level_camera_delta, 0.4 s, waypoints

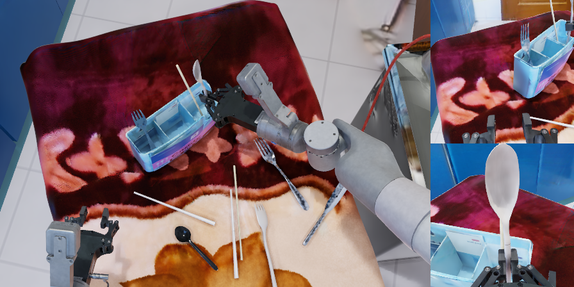R -17 972 458, -80 30 52, 55 4 83, 5. L -210 923 206, 8 43 90, 100 0 -8, 31. Camera 1097, 0 94 35, 100 0 0

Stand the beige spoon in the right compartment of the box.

R502528496500500499513 L500500500501500500501
